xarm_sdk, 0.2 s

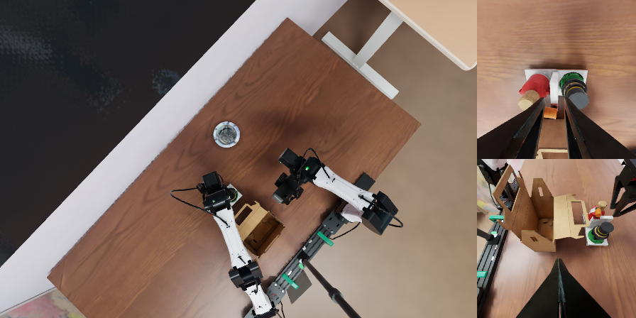R 255 -104 169, -1 76 -65, 100 0 -2, 0. L 423 48 117, 5 1 -100, -7 -100 -2, 27. Camera 358 -5 1345, 10 -9 -99, -75 -66 -1
right.set_servo_cartesian([255.0, -104.1, 168.6, -178.5, -49.4, 88.9])
right.set_gripper_position(0)
left.set_servo_cartesian([422.8, 47.6, 116.6, -179.1, -3.1, -3.9])
left.set_gripper_position(245)

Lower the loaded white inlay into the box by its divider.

right.set_servo_cartesian([255.1, -104.1, 168.5, -178.4, -49.4, 88.9])
left.set_servo_cartesian([417.0, 49.9, 107.4, -179.4, -2.6, -3.9])
left.set_gripper_position(196)
